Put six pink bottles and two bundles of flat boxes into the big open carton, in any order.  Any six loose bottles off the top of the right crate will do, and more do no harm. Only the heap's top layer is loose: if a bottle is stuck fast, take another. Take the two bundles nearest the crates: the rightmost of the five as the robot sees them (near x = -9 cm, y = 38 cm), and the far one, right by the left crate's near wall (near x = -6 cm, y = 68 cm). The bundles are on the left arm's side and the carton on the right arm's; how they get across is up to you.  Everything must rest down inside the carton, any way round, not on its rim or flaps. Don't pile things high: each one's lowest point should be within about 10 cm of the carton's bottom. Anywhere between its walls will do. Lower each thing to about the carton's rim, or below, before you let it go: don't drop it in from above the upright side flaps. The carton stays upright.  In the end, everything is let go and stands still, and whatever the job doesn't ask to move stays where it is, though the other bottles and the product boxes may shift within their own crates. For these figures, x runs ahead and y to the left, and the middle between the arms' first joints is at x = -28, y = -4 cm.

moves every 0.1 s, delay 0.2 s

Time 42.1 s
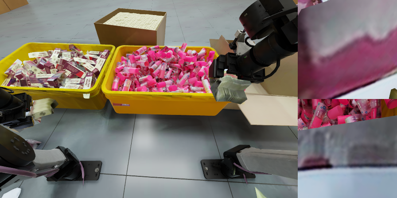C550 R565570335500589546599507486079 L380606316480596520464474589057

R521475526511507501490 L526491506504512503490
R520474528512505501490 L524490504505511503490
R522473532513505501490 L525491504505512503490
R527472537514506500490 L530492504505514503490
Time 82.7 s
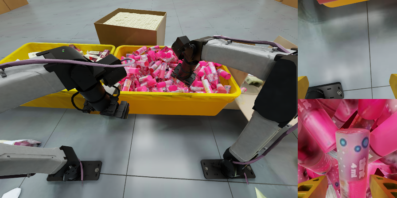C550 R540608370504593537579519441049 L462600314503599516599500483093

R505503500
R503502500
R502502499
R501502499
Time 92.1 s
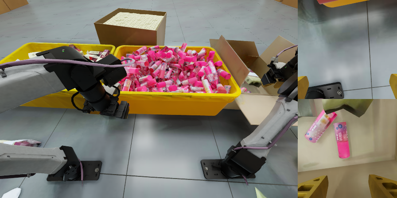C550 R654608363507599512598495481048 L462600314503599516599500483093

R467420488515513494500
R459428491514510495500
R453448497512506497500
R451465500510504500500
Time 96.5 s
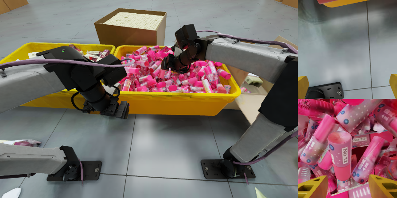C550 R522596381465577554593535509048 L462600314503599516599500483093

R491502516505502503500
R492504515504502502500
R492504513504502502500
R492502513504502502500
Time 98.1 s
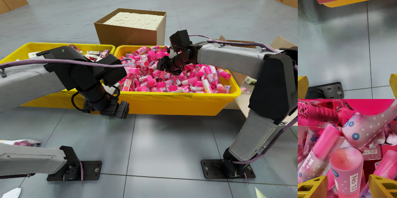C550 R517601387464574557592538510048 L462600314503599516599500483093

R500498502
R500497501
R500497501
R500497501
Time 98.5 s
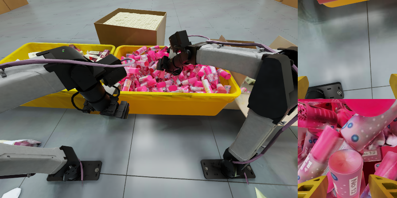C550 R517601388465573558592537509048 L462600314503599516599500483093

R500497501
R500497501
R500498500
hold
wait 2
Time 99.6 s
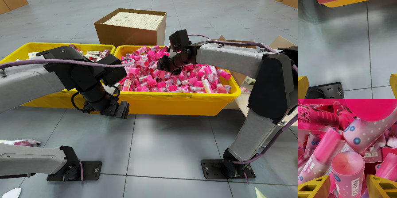C550 R517600388464573558592538509041 L462600314503599516599500483093

R500501499500500500489
R500501499500500500489
R500501499500500500489
R500501499500500500494
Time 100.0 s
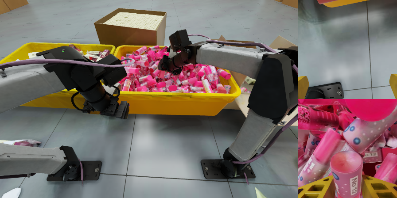C550 R517600388464573558592538509029 L462600314503599516599500483093

R500501499500500500494
R502491496500500500494
R505481493500500500504
R516462487
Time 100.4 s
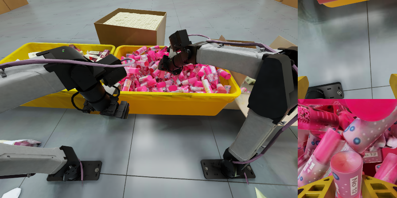C550 R517600388464573558592538509028 L462600314503599516599500483093

R527443482500502499500
R539434483501504498500
R547434487501505497500
R551446489500506495500
R551459488497506494500
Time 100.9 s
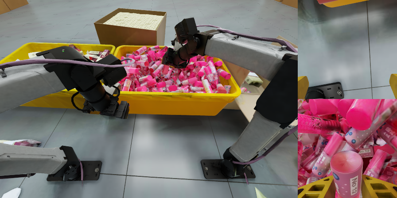C550 R523587385466573559592538506028 L462600314503599516599500483093

R550464486496507493500
R550461485496507494500
R550460485497507494500
R551463485496507494500
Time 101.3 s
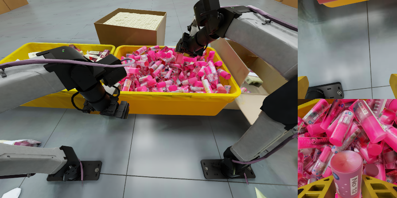C550 R538574385474574561594535498028 L462600314503599516599500483093

R549474486495508494500
R547484488493508494500
R545493490491508494500
R534499492492505494500
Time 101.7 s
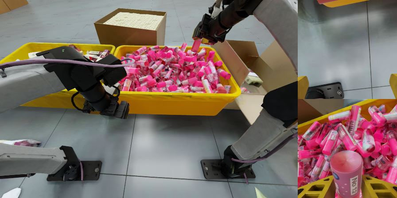C550 R553558383482573566594533490028 L462600314503599516599500483093

R535501491493506495500
R539500490493506495500
R544496492494508495500
R549497495495509495500
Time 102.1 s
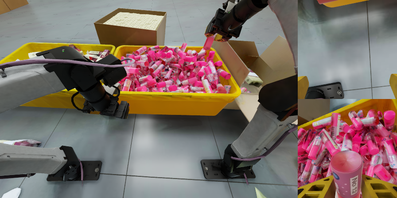C550 R566556382491577563594528479028 L462600314503599516599500483093

R548504493494509495500
R545507492493508496500
R545509494493508496500
R546509496494508496500
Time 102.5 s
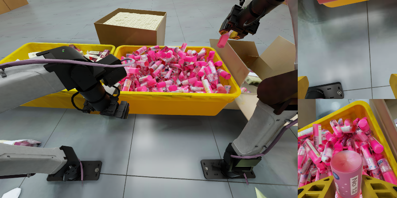C550 R581554382500579561591525468028 L462600314503599516599500483093

R545512496494508496500
R544514496494508496500
R544515497495508497500
R543517498495507497500
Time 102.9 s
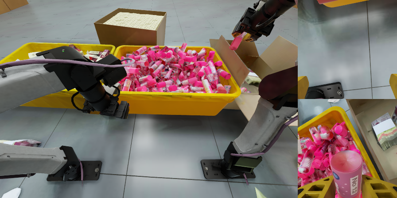C550 R594556382508581558588521458028 L462600314503599516599500483093

R544521500495507497500
R544521502496507497500
R542521504497507497500
R542522504497506497500
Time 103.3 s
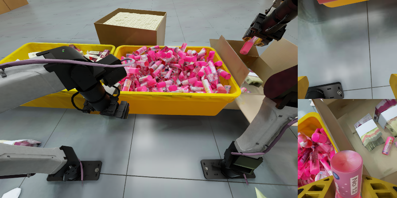C550 R607561380515584553584518449028 L462600314503599516599500483093

R542524505497506497500
R541525505497505497500
R541528505496505497500
R540529504496504497500
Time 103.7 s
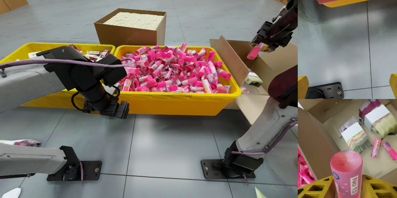C550 R620567380520585549580515441028 L462600314503599516599500483093

R538530504496504497500
R536533503496503497500
R535535504497503497500
R533535504497502498500
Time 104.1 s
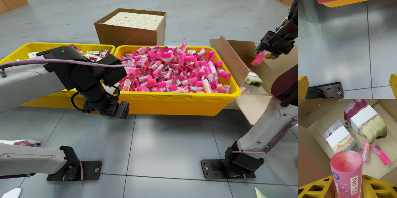C550 R631576381524587544576511436028 L462600314503599516599500483093

R532537504497502497500
R530539504497501497500
R526540503497501497500
R523542504497500498500
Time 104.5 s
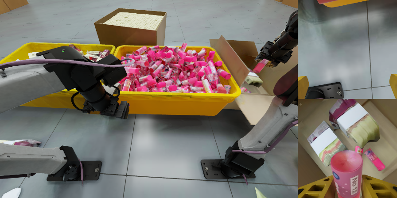C550 R640588381526588539574508433028 L462600314503599516599500483093

R521543504497499498500
R520543504497499498500
R516544503497498497500
R513541503498498497500
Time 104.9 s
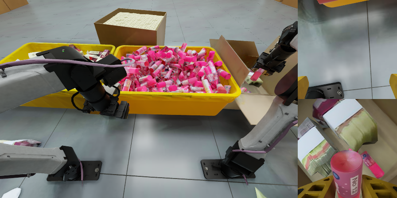C550 R645601381527589536573505432028 L462600314503599516599500483093

R510536502498498498500
R510530503499498498500
R510520502
R508518500499499498500
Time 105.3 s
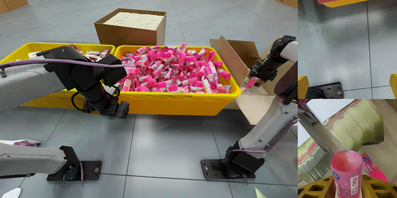C550 R647613381527590534574503433028 L462600314503599516599500483093

R506517499
R505518498497499499500
R504518498497499500500
R504516498497499500500
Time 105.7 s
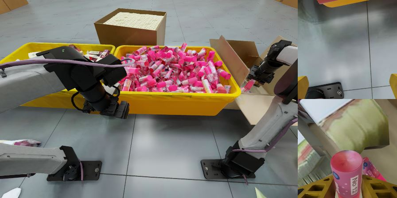C550 R648618382528590535575502434028 L462600314503599516599500483093

R503517497497499500500
R502518497497499500500
R502517497497499500500
R503515496497499500500
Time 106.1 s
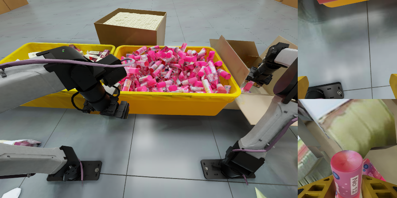C550 R648620382528590534575502434028 L462600314503599516599500483093

R503512496497499500500
R503509496
R503508496
R503508496
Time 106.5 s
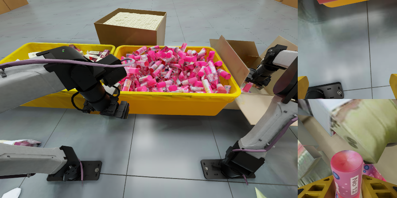C550 R648622382528590534576501434028 L462600314503599516599500483093

R502508496
R501508497
R501505497
R501502497
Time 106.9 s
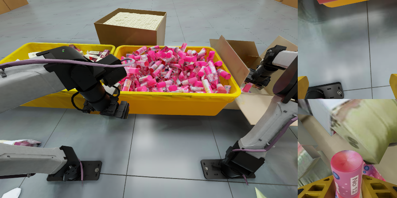C550 R648624382528590533576500435028 L462600314503599516599500483093

R501501498
hold
hold
hold
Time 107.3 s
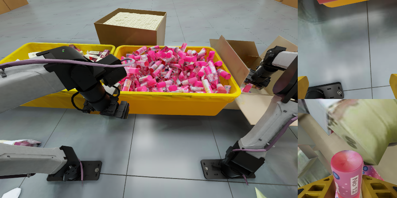C550 R649624382528590533576500435028 L462600314503599516599500483093

hold
R493479501499497500521
R488457503499494500521
R481437510499488499514
R475425518501483497500
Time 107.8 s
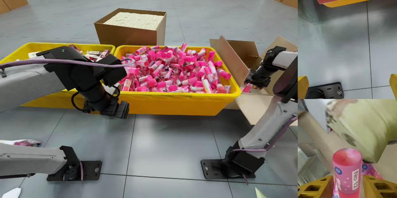C550 R648623381527591531576499436041 L462600314503599516599500483093

R464426511499479498500
R457434501497477499500
R453441488495477500500
R452441480495476500500
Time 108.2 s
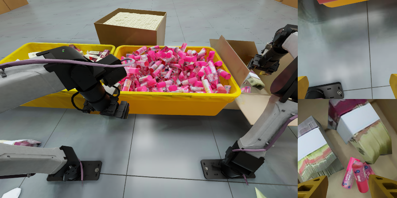C550 R644601387528588538585496447048 L462600314503599516599500483093

R451439475496476500500
R449434473498476499500
R448441472500477499500
R446449471500477499500
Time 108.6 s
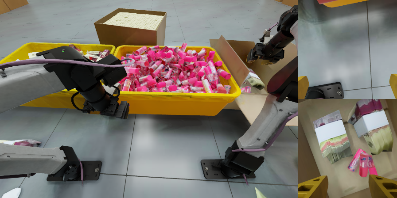C550 R632584384520590539595492469048 L462600314503599516599500483093

R445460471499478500500
R446464475501478499500
R447471477501477499500
R447475478502477499500
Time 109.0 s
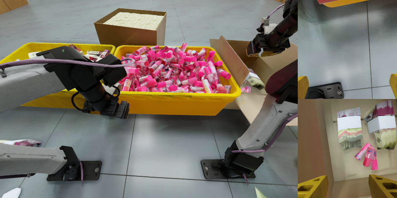C550 R620574379514591540599490487048 L462600314503599516599500483093

R448481479502477500500
R449486481502477500500
R463488486502483500500
R467489488502484501500
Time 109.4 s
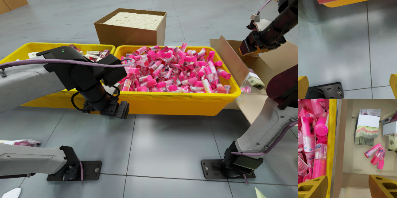C550 R606570374507591540599488509048 L462600314503599516599500483093

R470490490503486501500
R468492488502485501500
R472490489503488501500
R476487491504490501500
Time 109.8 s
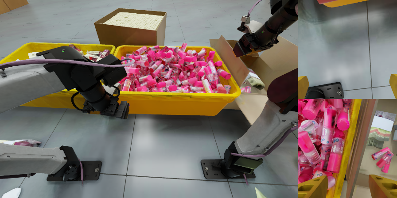C550 R597570371502592539596488524048 L462600314503599516599500483093

R479488491504492502500
R479490492503492502500
R480490492503492502500
R481489492503492502500
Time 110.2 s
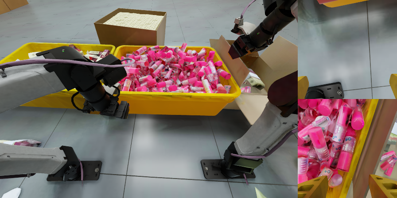C550 R592571370499593538594488532048 L462600314503599516599500483093

R482489491503493502500
R482490491503493502500
R482490490503494503500
R485489491503495503500
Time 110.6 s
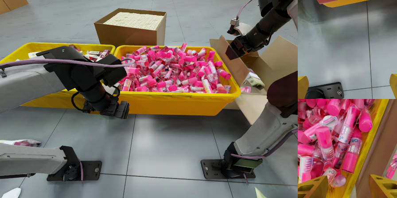C550 R589571370497593537592488537048 L462600314503599516599500483093

R488487492504496503500
R490487493504497502500
R490487493504497502500
R491487493504498502500
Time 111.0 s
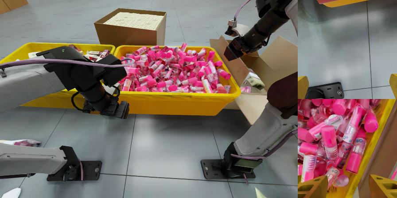C550 R587572369496593536591489540048 L462600314503599516599500483093

R491487493504498502500
R492489494503498502500
R494493496502499502500
R497499498
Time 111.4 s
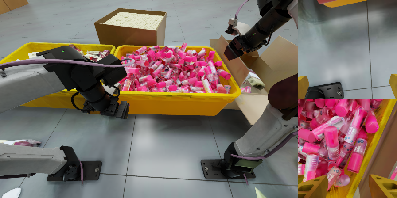C550 R586570368495592538590488541048 L462600314503599516599500483093

hold
hold
hold
hold
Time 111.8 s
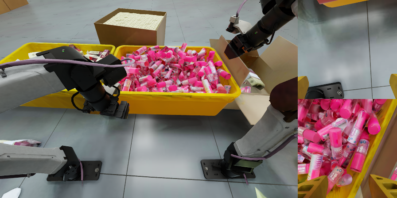C550 R584568367493592539590489542048 L462600314503599516599500483093

hold
hold
hold
hold
